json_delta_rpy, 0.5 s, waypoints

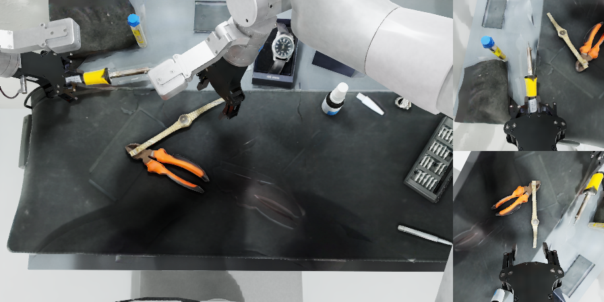R 427 0 94, -20 29 -94, 83 56 0, 59. L 482 258 50, 12 -50 -86, -99 -16 -4, 19. Camera 145 -24 858, 24 0 -97, -1 -100 -1

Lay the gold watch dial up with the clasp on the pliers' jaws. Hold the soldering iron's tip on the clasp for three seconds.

{"right": {"position": {"x": 0.3, "y": 0.2, "z": 1.0}, "rotation": {"roll": 0.0, "pitch": -0.1, "yaw": 0.1}, "grip": 0.85}, "left": {"position": {"x": 2.5, "y": -5.4, "z": -20.7}, "rotation": {"roll": -1.3, "pitch": 1.1, "yaw": 2.8}, "grip": 0.00}}
